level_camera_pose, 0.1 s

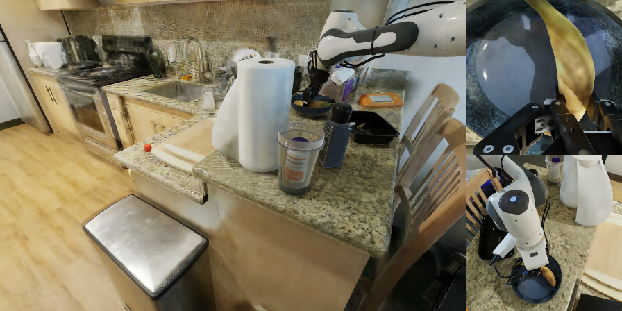R 305 331 921, -14 96 22, -65 8 -75, 28. Camera 377, -1 53 85, 100 2 0
R576583480486596522435508425028

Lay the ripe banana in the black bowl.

R577585481488596526434512426027
